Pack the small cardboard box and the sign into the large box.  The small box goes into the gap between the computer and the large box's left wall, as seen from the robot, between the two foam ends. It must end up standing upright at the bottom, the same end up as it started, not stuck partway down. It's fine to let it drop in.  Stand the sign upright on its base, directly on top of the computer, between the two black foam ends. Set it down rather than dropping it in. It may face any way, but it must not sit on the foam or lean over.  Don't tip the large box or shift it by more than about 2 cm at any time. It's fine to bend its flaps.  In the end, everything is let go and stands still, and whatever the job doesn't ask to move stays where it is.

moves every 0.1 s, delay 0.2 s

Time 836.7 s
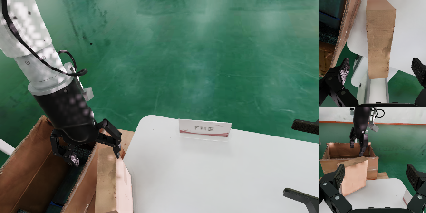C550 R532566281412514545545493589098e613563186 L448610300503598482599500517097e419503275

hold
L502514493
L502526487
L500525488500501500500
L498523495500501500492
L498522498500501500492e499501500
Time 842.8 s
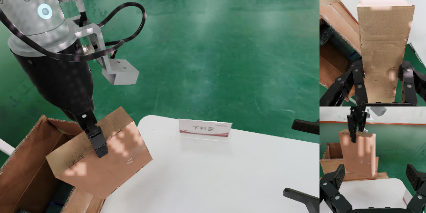C550 R532566281412514545545493589098e613563186 L456584299489599498555504416046e433480264

L496479506502519500490
L497480506501519501490
L495481507501519501490
L494482507501518501490
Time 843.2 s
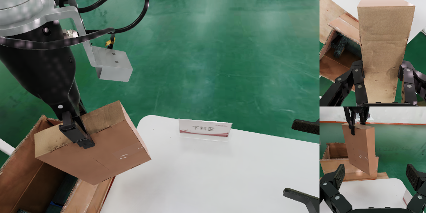C550 R532566281412514545545493589098e613563186 L453577301489599503528507404046e432475259

L493483507501518501490
L493485507500519501490
L491486508500518502490
L490487508500518503490
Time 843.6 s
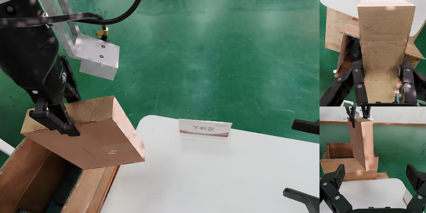C550 R532566281412514545545493589098e613563186 L449571304488599507499507400046e434471256

L488489508500518504490
L486491508500518505490
L484495507499518505490
L481496508499518506490
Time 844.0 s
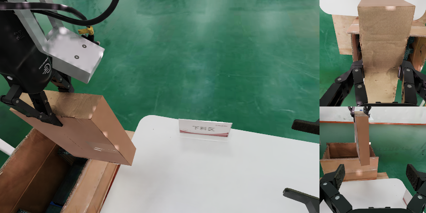C550 R532566281412514545545493589098e613563186 L444567307485598510471505404046e436469254

L480498508499517506490
L480500508498518506490
L482500508497518506490
L481501508497518506490
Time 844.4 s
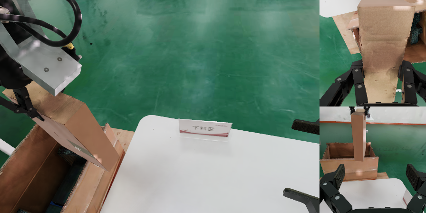C550 R532566281412514545545493589098e613563186 L435566310479597512446499416046e435469254

L480501508497517506490
L480501507496517506490
L481502507496518505490
L479502507496517504490
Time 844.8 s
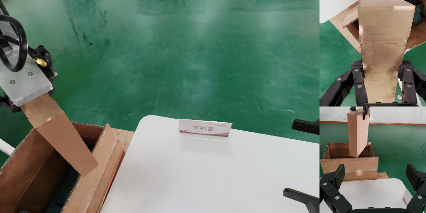C550 R532566281412514545545493589098e613563186 L427567312474596513426489433046e433471255

L479504507495517503490
L480507507495517503490e492503501
L475511505495517500490e483504498
L471514504495516498490
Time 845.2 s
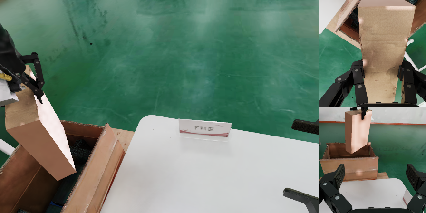C550 R532566281412514545545493589098e613563186 L418569315472595513412480456045e428473256

L480510502497509498490
L480512502498508497490
L477518501497511496490
L472520500498510495490
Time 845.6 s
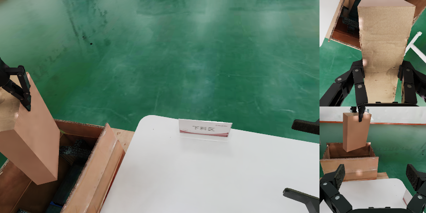C550 R532566281412514545545493589098e613563186 L409574316477596513405480476045e419477256

L475521499498511495490
L474522498498511495490e472514492
L475522498499511496490e475514493
L476522498500511495490
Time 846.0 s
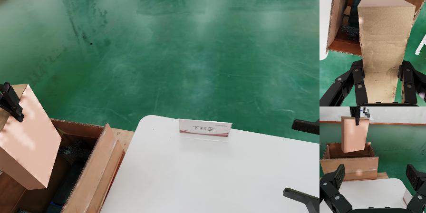C550 R532566281412514545545493589098e613563186 L398583315485598512401485494045e408483254

L476522497500512495490
L476521497500509496490
L486512499500505497490
L489510500500505498490
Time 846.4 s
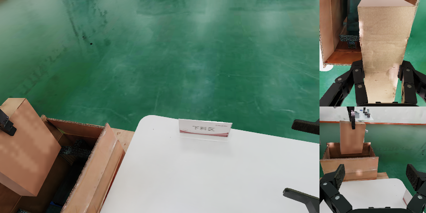C550 R532566281412514545545493589098e613563186 L388592313493599513401491511045e398490252

L490510500500506498490
L489511499500505498490
L491508499501504498490
L493506500501503498490
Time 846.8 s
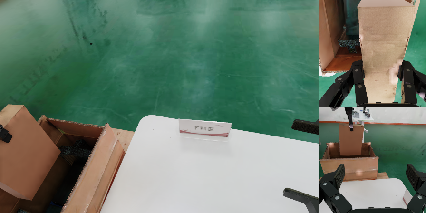C550 R532566281412514545545493589098e613563186 L383596312496599512402494519045e394494251

L495504501501502499490
L496504501500502499490
L496504501500503499490
L497504501501502499490
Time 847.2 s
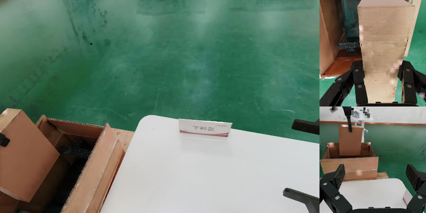C550 R532566281412514545545493589098e613563186 L380599312498599513403495524045e392497250

L499503501501502498490
L499501502
L501500502
L504499502
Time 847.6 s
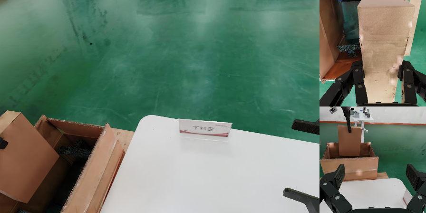C550 R532566281412514545545493589098e613563186 L378601311499599513403495526045e391498250

L504499502
L504499502
L504499502
L504499502
L504499502
L502499501
hold
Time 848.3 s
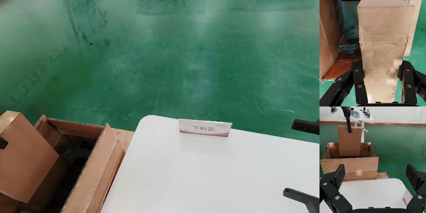C550 R532566281412514545545493589098e613563186 L378601312499599513403496526045e391499250

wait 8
L494513500501500500490
L488527499502501501490
L483534497503500501490
L484534497
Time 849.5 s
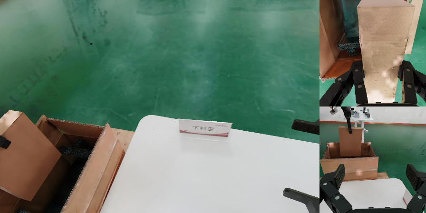C550 R532566281412514545545493589098e613563186 L377605312500599515404496527046e388501248

L485535499502500501490
L487531498502501502490e486525490
L489532497e489525495
L491535500
